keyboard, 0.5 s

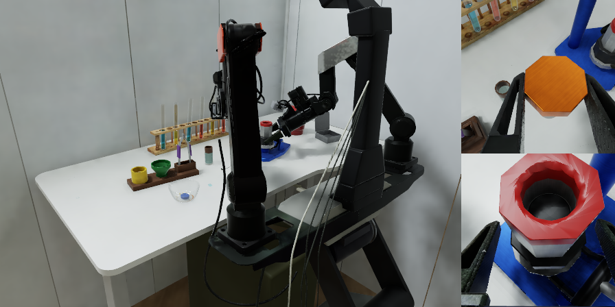R 130 431 1183, -85 53 0, 0 0 100, 77. L -2 304 1044, 0 35 94, 100 0 0, 42. Camera 501, 0 39 92, 100 0 0

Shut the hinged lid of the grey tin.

R> d32 r23 w2 e1 x3 L> d47 r10 w50 e4 x12
